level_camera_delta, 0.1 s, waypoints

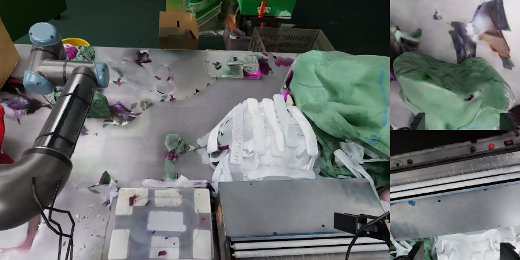R 357 480 186, 7 88 47, -99 1 12, 88. L -430 729 775, -14 94 31, -92 0 -40, 87. Camera 902, 6 77 63, 100 -8 0

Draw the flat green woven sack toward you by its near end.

L501509506
